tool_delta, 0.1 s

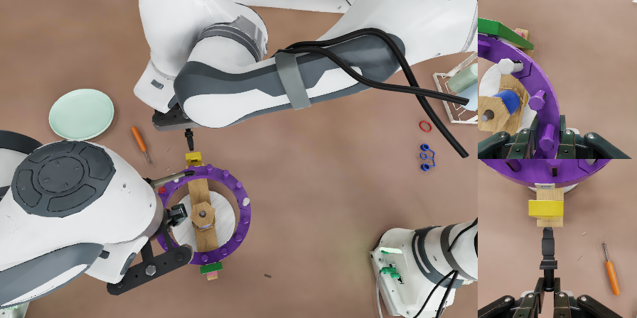R -74 547 324, -3 100 0, -97 -3 -23, 16. L -110 552 65, 3 100 0, -91 3 -41, 25. Camera 706, 10 92 39, 99 -10 0

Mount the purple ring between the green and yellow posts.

R508497495500498504485 L505502499501496500476
